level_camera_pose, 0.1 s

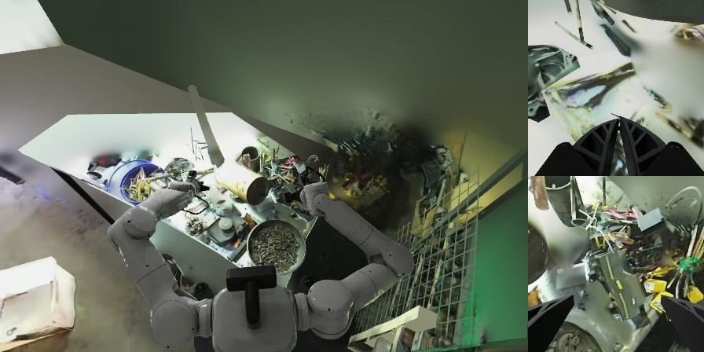R 145 1067 604, -13 82 56, 97 0 23, 89. L -309 1214 749, 10 74 66, 99 0 -14, 11. Camera 1271, 0 84 55, 100 0 0
R536767401487582556597500523089 L423803437510574566599500486011

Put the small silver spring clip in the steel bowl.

L427801432510575565599500485000
